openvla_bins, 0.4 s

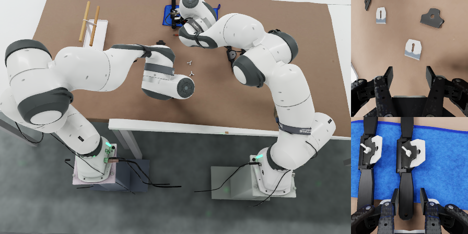R 61 -502 1384, 0 -9 100, 100 0 0, 38. L -67 -156 1196, -30 -17 94, 54 78 31, 60. Camera 1114, 1 -37 -93

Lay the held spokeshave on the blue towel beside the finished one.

128 128 128 128 128 128 110 128 128 128 128 128 128 174
